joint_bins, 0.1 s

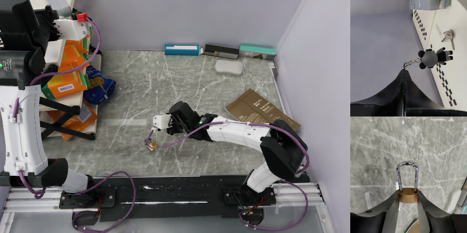R joints 52 89 52 -13 13 -52, 289 -47 98, 57 35 -74, 78 3 62, 29. L joints -3 82 125 -57 -12 88, 348 369 542, 96 18 -23, -22 -3 -97, 1. Camera -202 26 943, 51 -5 -86, -3 -100 4

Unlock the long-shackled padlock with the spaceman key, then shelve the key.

127 127 116 147 126 115 0 136 132 127 131 127 127 0
